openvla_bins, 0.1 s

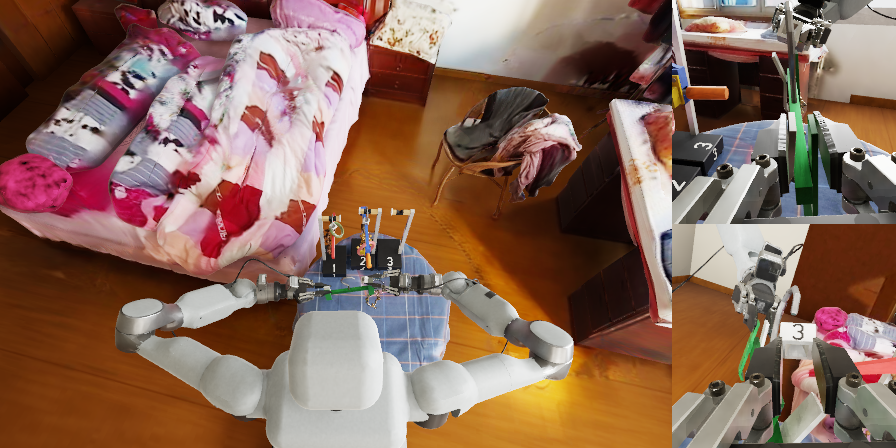R 106 193 1208, -100 -7 7, 9 -96 26, 21. L -25 230 1239, 99 -1 12, 9 78 -62, 17. Camera 1442, -1 -53 -84

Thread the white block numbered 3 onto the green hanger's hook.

121 129 130 125 134 125 51 128 128 128 128 128 128 0
